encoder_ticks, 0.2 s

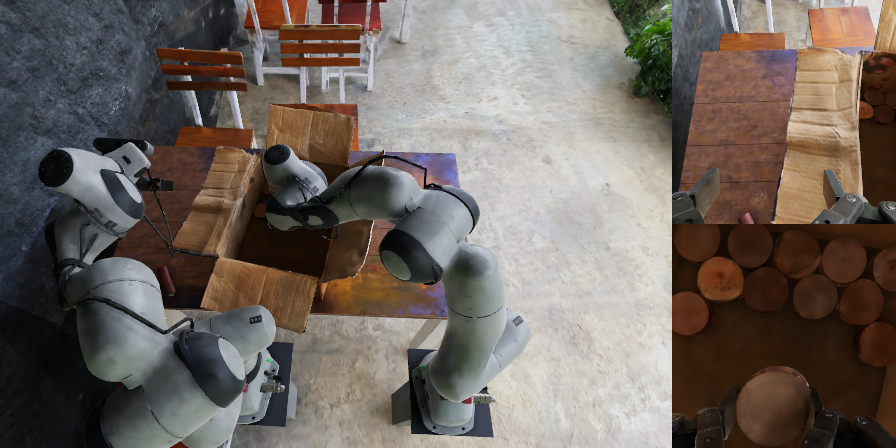R joints 38 28 10 -103 -11 133 54, 459 196 127, 8 -1 -100, 0 -100 1, 60. L joints 22 -41 16 -148 -9 132 42, 379 526 389, 49 -1 -87, -2 -100 0, 87. Camera -188 20 1242, 49 2 -87, 5 -100 0
2482,2369,2163,871,1924,3565,2667,60,2299,1584,2225,359,1945,3546,2525,87

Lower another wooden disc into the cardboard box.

2512,2464,2149,950,1900,3587,2713,40,2299,1584,2225,359,1945,3546,2525,87
